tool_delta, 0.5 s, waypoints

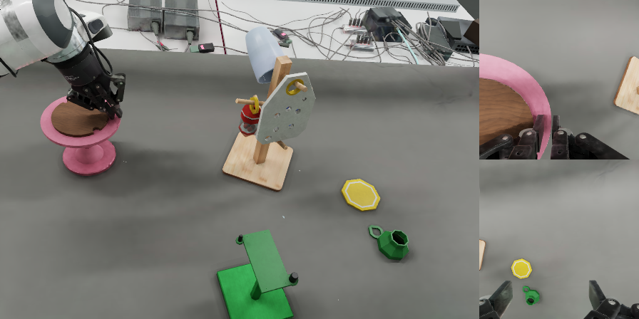R 647 328 744, -6 100 0, 100 6 0, 85. L -191 631 646, 39 92 6, 91 -39 12, 12. Camera 787, 11 75 65, 99 -14 0

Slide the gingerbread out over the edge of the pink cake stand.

L502496499500499499513
